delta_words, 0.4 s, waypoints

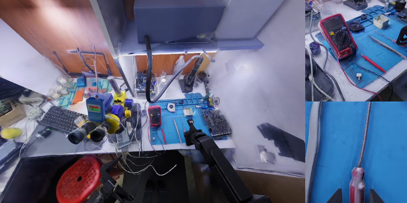R 211 628 138, -14 87 47, 96 0 29, 24. L -91 452 -25, 52 32 79, 83 0 -55, 100. Base. Camera 654, 0 86 51, 100 0 0

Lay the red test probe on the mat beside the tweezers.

R left 50 up 40 tipnear 1 cw 11 tipright 3 open 6 L left 1 close 1
